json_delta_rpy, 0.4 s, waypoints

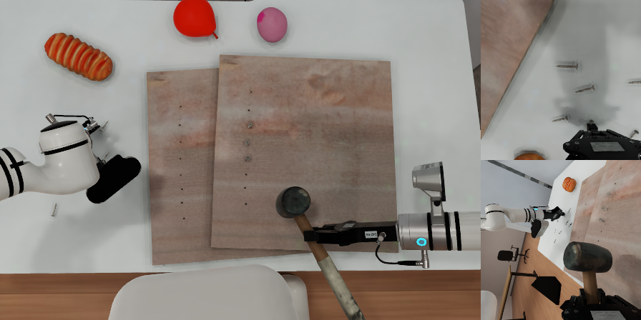R 185 -158 121, 0 89 -45, 25 -44 -86, 24. L 397 282 10, 34 27 -90, -62 78 0, 1. Camera 144 -11 881, 22 -3 -98, -2 -100 3

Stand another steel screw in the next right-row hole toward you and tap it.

{"right": {"position": {"x": 0.0, "y": 0.4, "z": 0.2}, "rotation": {"roll": 0.1, "pitch": 0.1, "yaw": 0.0}, "grip": 0.00}, "left": {"position": {"x": -3.2, "y": 0.2, "z": 13.1}, "rotation": {"roll": -1.4, "pitch": 0.5, "yaw": 0.5}, "grip": 0.00}}
